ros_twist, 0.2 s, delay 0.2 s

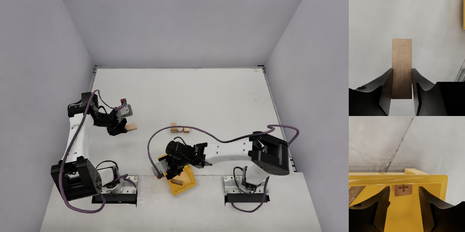R 76 55 51, -10 63 -77, 86 45 25, 47. L 226 260 168, 26 -65 -71, -92 -38 1, 30. Camera -169 29 963, 50 0 -87, 0 -100 0

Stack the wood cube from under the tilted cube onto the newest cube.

right_twist: {linear: {x: -0.002, y: 0.004, z: -0.014}, angular: {x: 0.00, y: 0.00, z: 0.00}}
right_gripper: {position: 0.047}
left_twist: {linear: {x: 0.000, y: 0.000, z: 0.000}, angular: {x: 0.00, y: 0.00, z: 0.00}}
left_gripper: {position: 0.000}
